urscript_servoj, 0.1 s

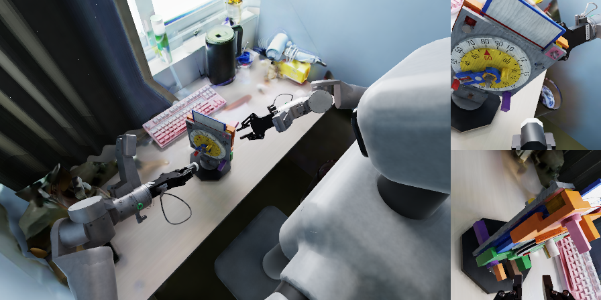R joints 7 74 -34 -126 12 5 19, 376 -99 165, 50 73 -47, 80 -17 58, 21. L joints -30 68 34 -107 -72 50 -50, 363 132 223, 3 -90 -44, -74 -31 59, 24. Camera 91 256 798, 37 -36 -85, -69 -72 0
servoj([0.1185, 1.2874, -0.5930, -2.2018, 0.2156, 0.0827, 0.3328]) # right
rq_move(179) # right
servoj([-0.5226, 1.1886, 0.5935, -1.8602, -1.2650, 0.8786, -0.8795]) # left
rq_move(168) # left

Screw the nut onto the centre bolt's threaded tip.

servoj([-0.3460, 1.0061, 0.5624, -1.7429, -1.4525, 0.7901, -0.7335]) # left
rq_move(255) # left
